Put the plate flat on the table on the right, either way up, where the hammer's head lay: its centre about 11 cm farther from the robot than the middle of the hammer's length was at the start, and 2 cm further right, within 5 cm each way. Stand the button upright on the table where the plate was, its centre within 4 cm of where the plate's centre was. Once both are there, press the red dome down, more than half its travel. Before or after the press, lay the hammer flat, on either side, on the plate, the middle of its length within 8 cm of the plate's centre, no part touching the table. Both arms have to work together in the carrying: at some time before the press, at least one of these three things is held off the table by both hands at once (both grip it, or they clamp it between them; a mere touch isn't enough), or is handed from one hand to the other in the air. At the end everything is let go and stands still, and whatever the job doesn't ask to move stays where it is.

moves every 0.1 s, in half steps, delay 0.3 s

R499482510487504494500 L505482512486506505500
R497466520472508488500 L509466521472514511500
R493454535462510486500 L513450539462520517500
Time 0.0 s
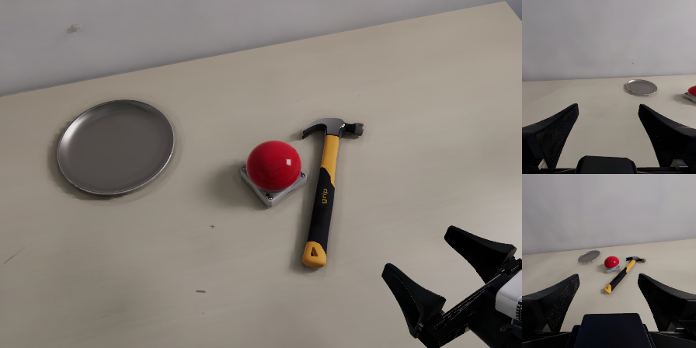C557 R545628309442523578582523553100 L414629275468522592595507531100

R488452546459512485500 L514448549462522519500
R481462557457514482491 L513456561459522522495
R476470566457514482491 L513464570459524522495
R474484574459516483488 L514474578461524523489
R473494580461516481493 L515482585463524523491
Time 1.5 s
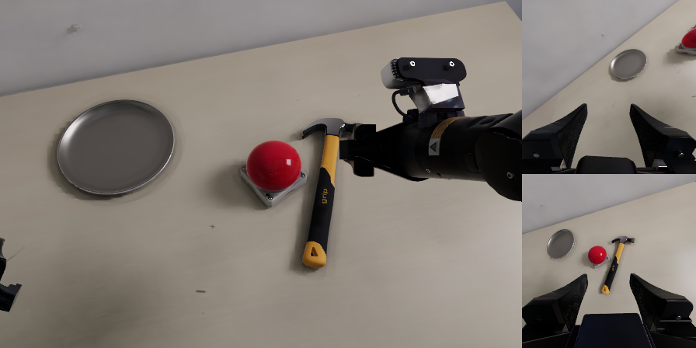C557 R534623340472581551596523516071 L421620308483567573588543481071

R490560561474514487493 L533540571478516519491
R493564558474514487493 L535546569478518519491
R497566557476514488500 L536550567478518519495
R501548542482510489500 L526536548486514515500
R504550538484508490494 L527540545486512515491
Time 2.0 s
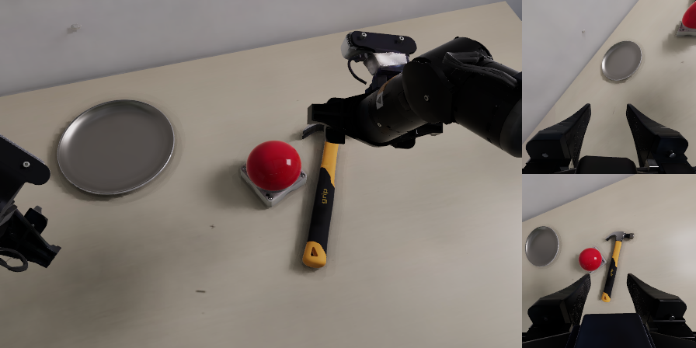C557 R530634353482591537598518504060 L427627323483575564579549463057

R504558538482510489494 L531546546486514515491
R505570545481512487500 L536556553483516518495
R506556533484510490500 L528544541486512513500
R509556527484508490500 L528546536488512515491
R511560528484508490500 L531552537488514515492
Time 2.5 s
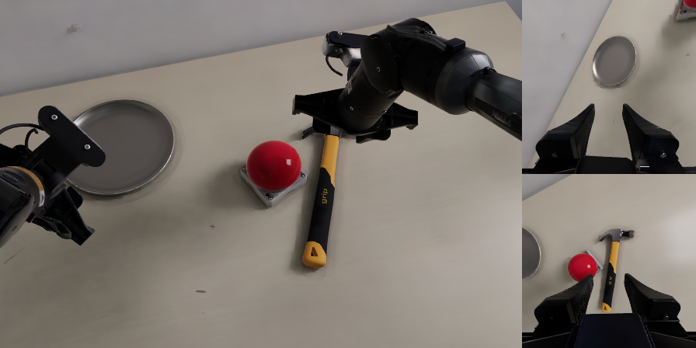C557 R529645362490596525599512495053 L433637333481580557569552450046

R510570532482510489500 L538564543485516517500
R510556523486508490500 L529550532488512513500
R512548518488508491500 L528552528488512513493
R513538514490506491500 L528552526488512515493
R513536514492506492500 L530554527488512515500
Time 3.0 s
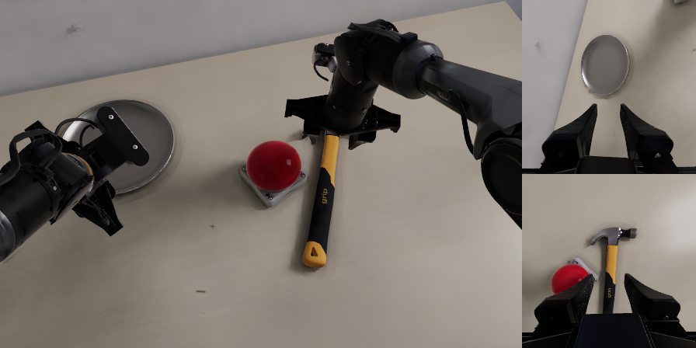C557 R528658367497599514599505488053 L440648341479584551559552439038

R513532512492504492500 L527548522490512514500
R512524509495504495500 L517534515493508511500
R513512506 L513526512494508509500
R512506503 L512522509496506507500
R509502505 L513522507496506507500
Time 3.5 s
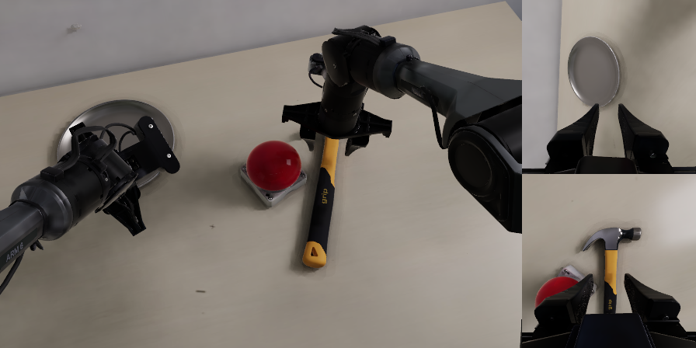C557 R529666370501600509599501485053 L445658346476585546550552430032

R509502505 L513520507496504507500
R510502503 L511518507497504505500
R509502505 L511516507497504505500
R508502502 L509516506497504505500
R506502502 L509516505497504505500
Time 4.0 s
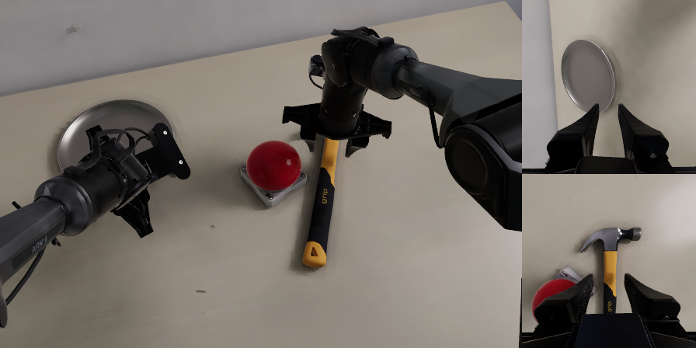C557 R529667370501600508599500484053 L447663348475586545545551427032

L507510504497502505500
L503506503
hold
hold
hold
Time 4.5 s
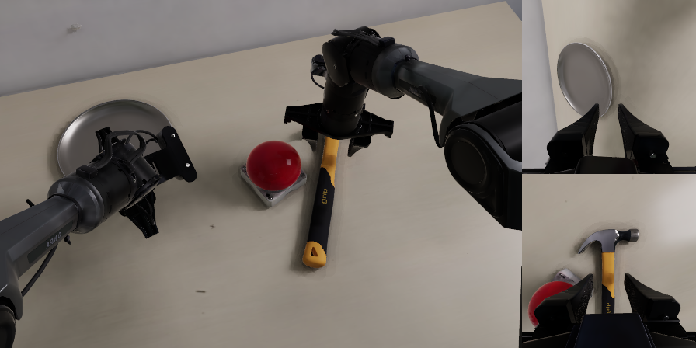C557 R530667370502600508599499483053 L448665349475586544543551426032

R500518506 L501524511
R499534512 L503546521
R499550512 L502554525499500502489
R497554512 L501552527502500499489
R495544509502500501495 L503536521503500497487
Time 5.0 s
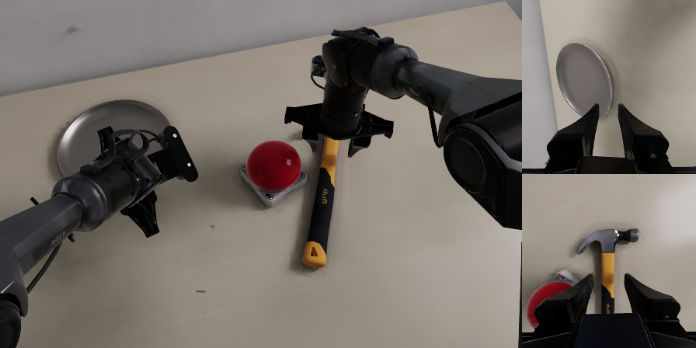C557 R530668370503600507599499483053 L448667350473586543542551425032

R497536505502500501495 L504524516505500497492
R499522504 L502516509503498497491
R497512503 L501516504502498499495
R499510502502500501460 L501514502501498498490
R498510499502500501460 L501516498499498498493
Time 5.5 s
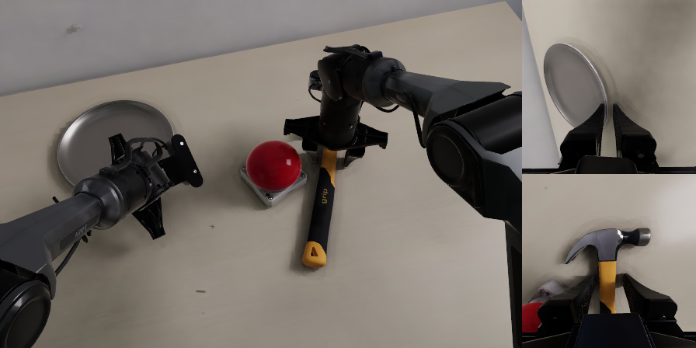C557 R530677371503600506599498483048 L448675353473586543541551425012

R501510498502500501467 L501516496
R501510496500500500477 L501516496
R501510496500500500477 L501516496
R501510498500500500477 L501514496
R501488498 L501496498504500501497
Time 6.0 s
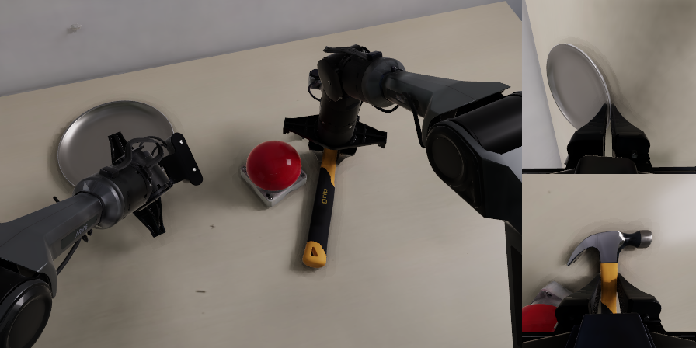C557 R530677372503600507598498483024 L448675354473585545541552425005

R501464498 L499478498509500505497
R501434496 L494452498514500508497
R501406498 L490426499518498509497
R498412501 L489420501516498508497
R494430509505498503490 L491430502515498506498
R494454509505498503490 L493444502511500507498
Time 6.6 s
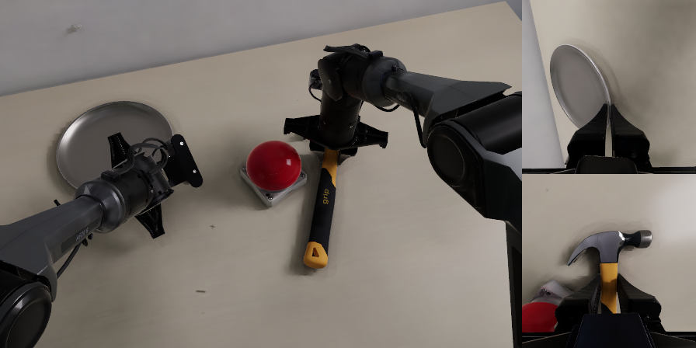C557 R531675371504600506598497483024 L448673354471583548540556427004

R495466505 L493450502511500505498
R495468505 L493452502509500505498
R492468506 L495452503509500505498
R494470507 L495450503509500505498
R495478505 L495454503509500505498
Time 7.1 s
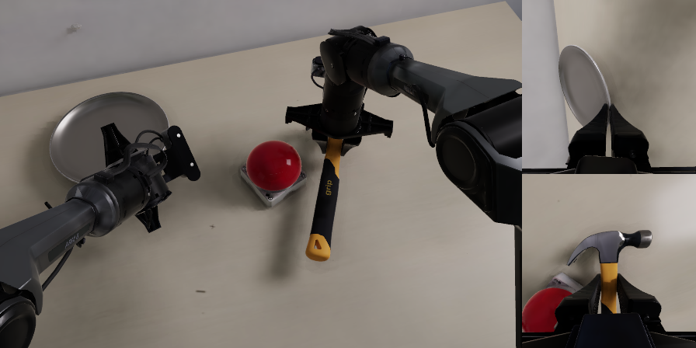C557 R531669371504600505598497482024 L447666354469579552539561431003

R496490501 L495460503507500504498
R496498499 L495464503507500504498
L495468503505500503498
L495468503505500503498
L496468501505500503498
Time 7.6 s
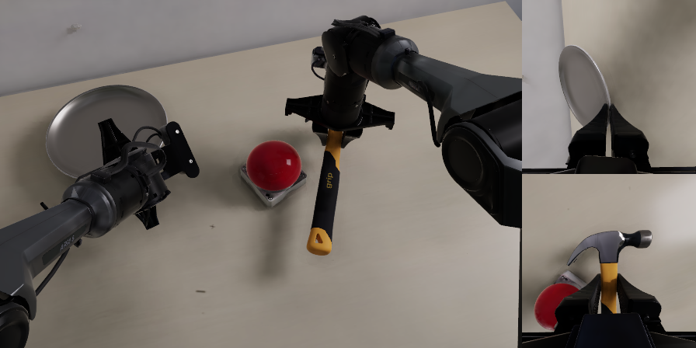C557 R530665372503600508599498483024 L447664354468578554538563432003

L498472501
L499484502
L500494500
hold
hold
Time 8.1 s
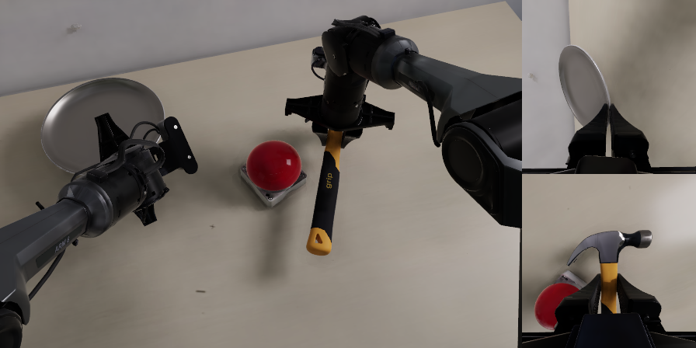C557 R530665372503600508599498483024 L446660354467576556537565434003

R527500499500504500490 L495472497500512500498
R556500498500508500490 L492442492500524500498
R561500498500508500490 L493440494501524498498
R575500499500510500490 L518450496501524496498
R580500503502510501490 L542464497502524494498
R585500500502510501490 L557472495501526496498
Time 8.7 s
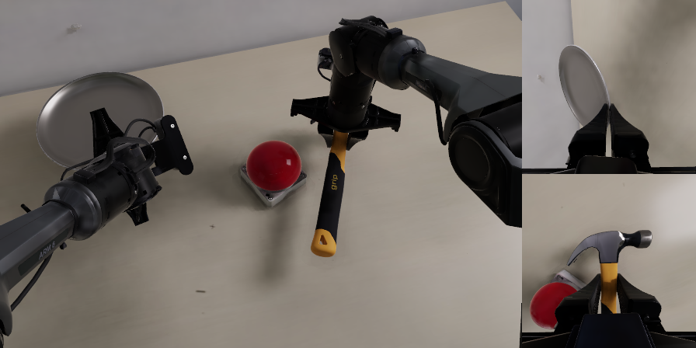C557 R534665371503600506598498481024 L445654353469576558531565431003

R591502499502510501490 L574482495501530496498
R591502499502508501490 L582492495501532496498
R589502499502508501490 L582498497502530494498
R589502499502508501490 L581500499502530494498
R590502497502510501490 L581500499502530494498
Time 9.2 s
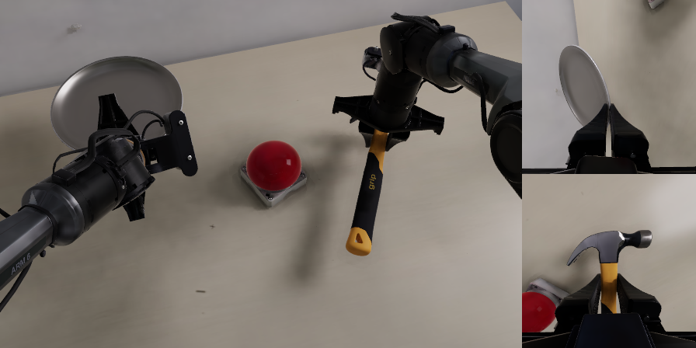C557 R550664371504600505597498474024 L452647352479576562519565427003

R587502498502510501490 L581500501502528494498
R590502497502510501490 L584498504502530494498
R592502497502508501490 L585498506502530494498
R590502497502508501490 L585498508502530492498
R590502495502508501490 L587500509502530492498
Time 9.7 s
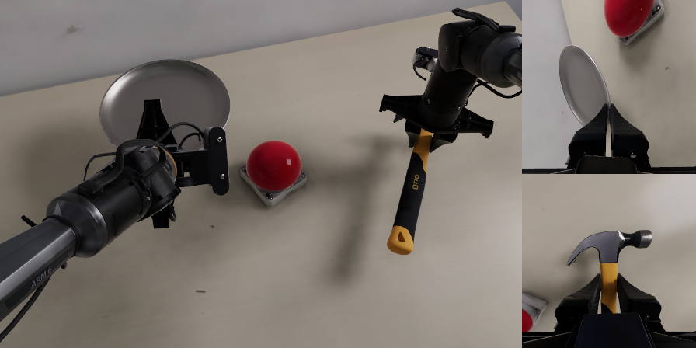C557 R568664370504600506595498468024 L466647350491576564504565424003

R590502495502510501490 L588500511504530493498
R586502494502510501490 L586498511504528493498
R584502495500510500490 L592498512504532493498
R579502498501510498490 L600498514502534492498
R560502499501508498490 L586496512502528492498
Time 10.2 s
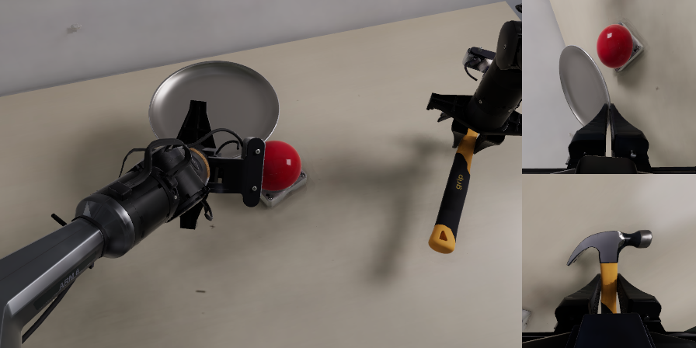C557 R586664370504600506592499462024 L481647350504577564489564424003

R535506499 L588496513504530493498
R515508498 L591496514502530492498
R507508498 L581496515504526493498
R505508497 L585494514502528492498
R505508497 L590496513502528494498
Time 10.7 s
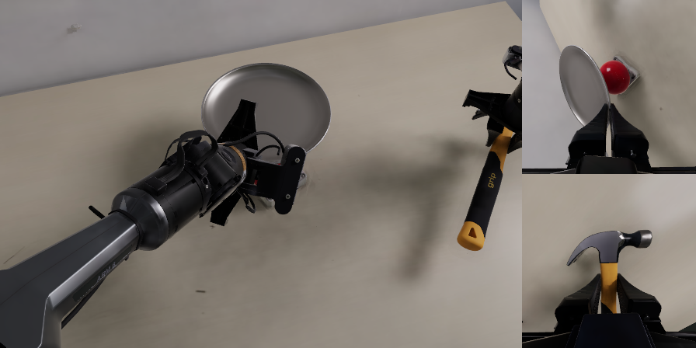C557 R598663370504600507590499456024 L496648352517577562475564427003

R505508497 L579496513502526494498
R505506497 L584498510502524494498
R505504497 L588498511502522494498
L584496512502520494498
L583512508502512494498
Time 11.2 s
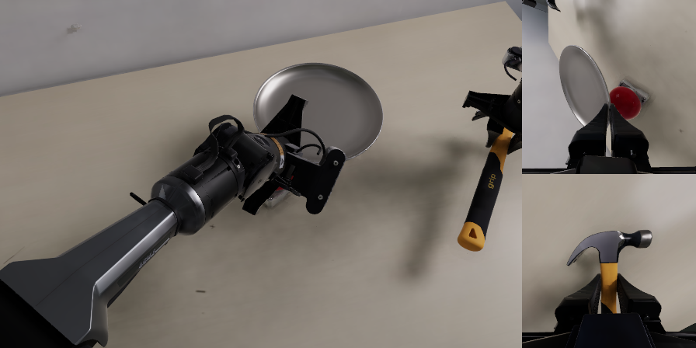C557 R598664370504600507590499456024 L511648354530577557461564434003

L581528505500506494498
L580538503500502494498
L556558500
L532568502
L517568507503498495498
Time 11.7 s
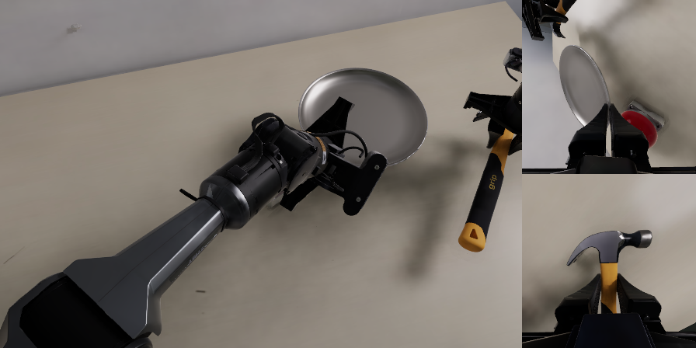C557 R598664370504600506590499456024 L527652355536577553455564438003

L510554511504498493498
L508546510504498493498
L508536510504498493498
L508530510506498493498
L506526510504498493498
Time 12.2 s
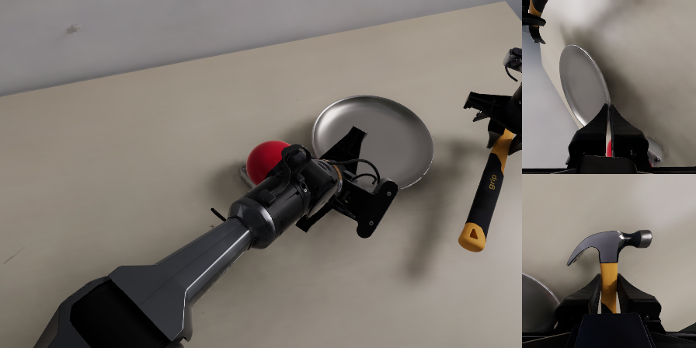C557 R598664370504600506590499456024 L532665353535578552454563437003

L506522510504500493498
L506518510504500493498
L508516508504500493498
L508516508504500493498
L506516508504500493498
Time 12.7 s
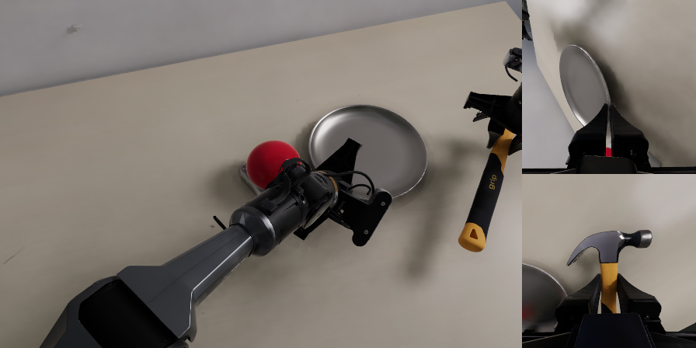C557 R598664370504600506590499456024 L531672353535578552454563437003

L506512508503498495498
L507510506502498494520
L505508505502498494520
L504508507502498494514
L503508505
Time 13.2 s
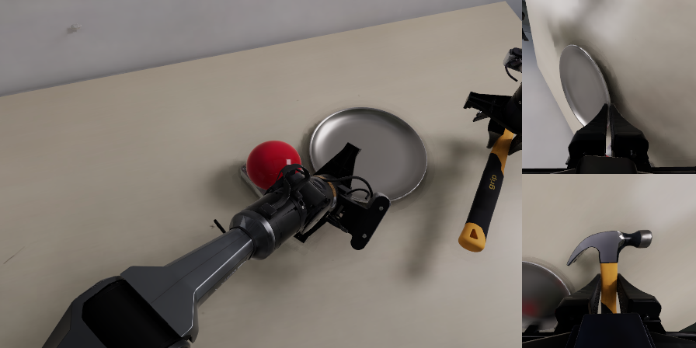C557 R598664370504600506590499456024 L532674354536577553455564438005

L501510504
L501510502
L500510500
L498508499
hold
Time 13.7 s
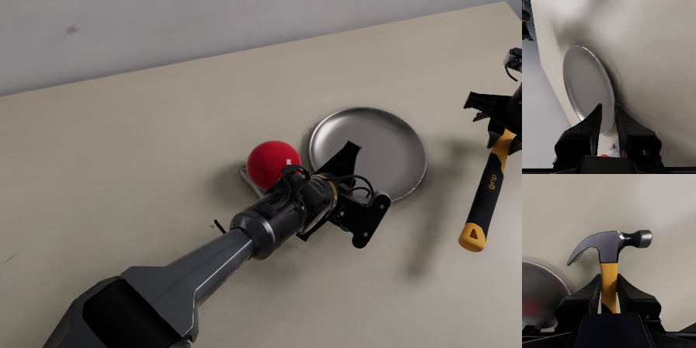C557 R598664370504600506590499456024 L532674354538575555456566439021

hold
hold
L489486487494488492500
L482468475488474484500
L481450464483464477500
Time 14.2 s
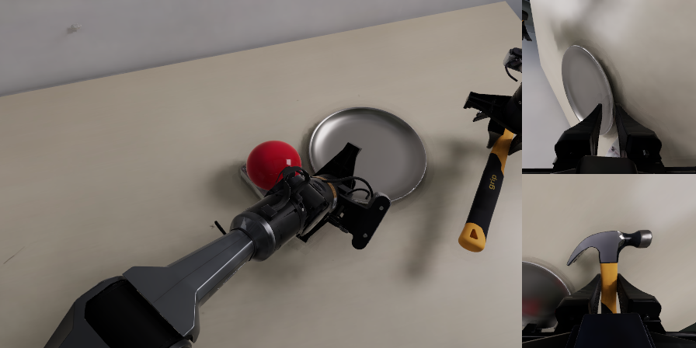C557 R598664370504600506590499456024 L532675354538575555456566439021

L489434464486462474500
R484504498 L502424463489462472500
R470508496 L512422462489462472500
R450514493 L517424459488462474500
R433514495 L517430459486462476500
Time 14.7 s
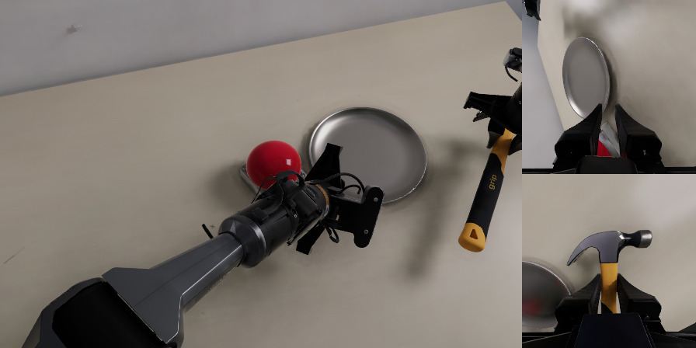C557 R598664369504600506590499456024 L528668348535576555482563424021

R420512497 L517436461486462476500
R414510498 L517440461486462476500
R410508503 L518442463486460476500
R409506509 L517444465485460477500
R409500517 L521450468485460477510
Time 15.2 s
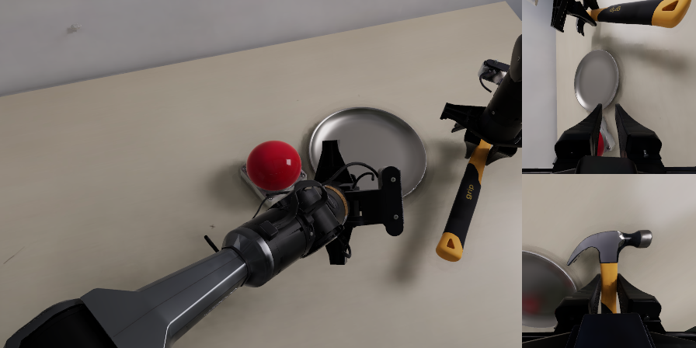C557 R589668367504600504590498457024 L532657341534575557512556418021

R409500523 L526450472486460476510
R410492526 L527470482486460474526
R413484524 L525488492488462474522
R441484513 L516498500493474481511
R458470503 L509512506491474485522
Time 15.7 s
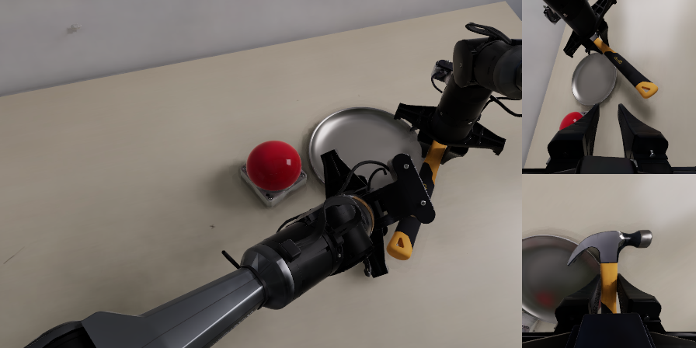C557 R571669369505600506590498457024 L537650334530577557544542420036

R470462496 L506514508491474485522
R479460494 L506508508493476486511
R483456495 L506506508493476486513
R484456498 L506504508495478486513
R486460496 L506502508495478486507
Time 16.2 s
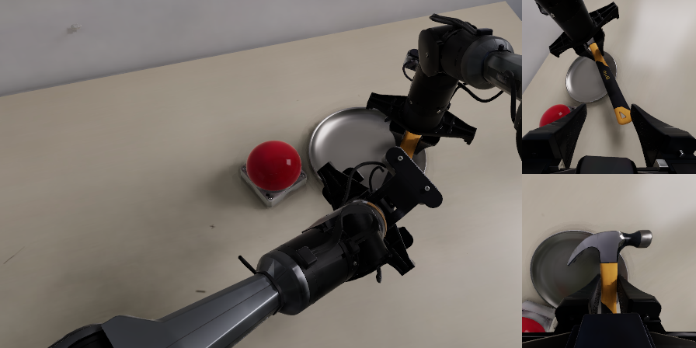C557 R562666371505600505590498457024 L539653334529577557565528429073

R488466497 L505498505496484491500
R488470497 L507498506497482489500
R488470497 L507498506495478486500
R488470499 L507500506493476486500
R490474499 L505502505490472483500
